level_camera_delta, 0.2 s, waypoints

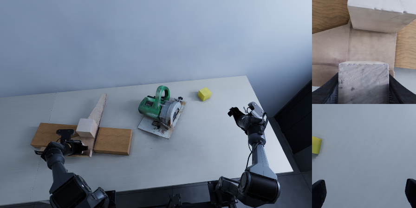R 415 856 463, 14 83 53, 64 34 -69, 98. L -422 918 345, 1 91 42, 100 -2 2, 49. Camera 1053, -1 83 55, 100 2 0

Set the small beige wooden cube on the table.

R500500500500500500502 L508500454498494501457
